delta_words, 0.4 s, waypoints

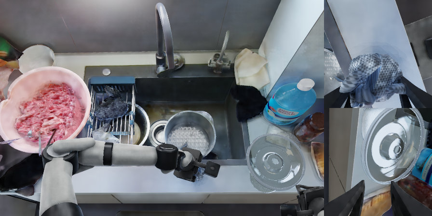R 415 964 140, -12 82 57, -17 -58 80, 33. L 91 1043 223, 33 94 -13, -36 -1 -93, 51. Camera 1287, -2 91 41, 100 2 0

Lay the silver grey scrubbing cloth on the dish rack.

R right 0 open 1 L left 92 up 36 away 18 tipaway 1 ccw 3 tipleft 2 close 41
